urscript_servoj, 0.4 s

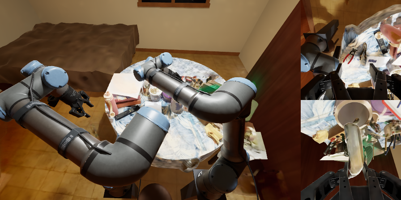R joints -48 -116 -70 -128 55 -30, 559 -148 283, -3 -81 -59, 100 -5 2, 35. L joints -28 -71 -99 -119 80 -29, 280 412 352, 1 -38 -92, 100 4 0, 63. Camera -125 64 937, 64 3 -77, 3 -100 -2
servoj([-0.8327, -2.0159, -1.2254, -2.2338, 0.9643, -0.5305]) # right
rq_move(154) # right
servoj([-0.4806, -1.2435, -1.7312, -2.0828, 1.3897, -0.5007]) # left
rq_move(72) # left

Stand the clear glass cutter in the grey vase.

servoj([-0.8191, -2.0508, -1.2450, -2.2257, 0.9193, -0.5448]) # right
rq_move(255) # right
rq_move(73) # left
